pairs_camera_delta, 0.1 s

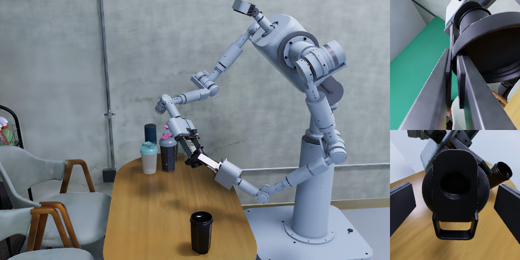R 5 103 1834, 46 80 -38, -57 -7 -82, 88. L 27 121 1784, -84 -53 14, -16 48 86, 5. Camera 985, 0 -94 -34

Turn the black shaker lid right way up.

R: position x=+0 y=+0 z=+0 grip=-6 | L: position x=+0 y=+0 z=+0 rotation rx=+0.0 ry=-0.1 rz=+0.1 grip=-5
